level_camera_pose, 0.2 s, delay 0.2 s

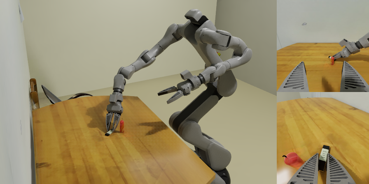R -169 818 1570, -14 72 -68, -98 -1 20, 25. L 150 612 1577, -88 35 -31, -34 -2 94, 119. Camera 839, 0 34 94, 100 0 0
R458704643486572432402499520025 L538653644412535469466498594119

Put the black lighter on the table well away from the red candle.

R455700654484572432403499523012
